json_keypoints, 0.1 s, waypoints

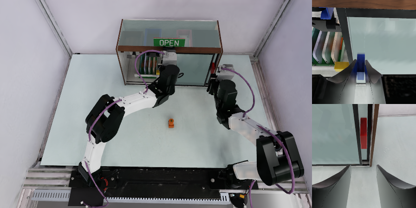R 413 -243 191, 98 -4 -17, -4 -100 0, 37. L 488 -27 198, 99 -2 -14, -2 -100 3, 12. Camera -169 6 955, 51 2 -86, 2 -100 -2
{"right": {"points": [295.0, -238.9, 211.4, 414.2, -214.8, 191.1, 412.1, -271.5, 190.8]}, "left": {"points": [369.2, -24.3, 215.6, 487.7, -43.0, 198.8, 488.2, -10.7, 197.9]}}

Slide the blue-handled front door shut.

{"right": {"points": [295.2, -239.3, 212.7, 414.2, -214.9, 192.2, 412.3, -271.3, 191.4]}, "left": {"points": [374.5, 16.5, 201.6, 492.2, 2.0, 180.7, 492.9, 21.9, 180.6]}}
